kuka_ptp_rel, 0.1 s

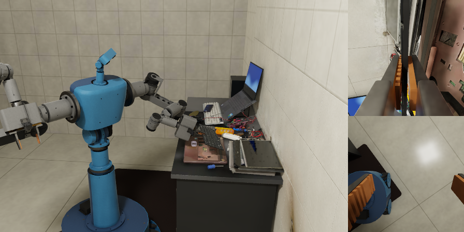R joints -102 0 112 -71 131 29, 263 -492 321, 38 -1 -93, -2 -100 0, 68. L joints 21 57 -115 2 123 -21, 455 409 122, 65 65 -38, -27 -27 -93, 5. Base. Head 36 52. Camera 1409 -946 834, -62 71 -34, 76 66 0

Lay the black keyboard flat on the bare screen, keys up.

L: PTP_REL {A1 -1.30, A2 -0.29, A3 -0.12, A4 -1.16, A5 -0.15, A6 0.22}
L: GRIP(0.0)
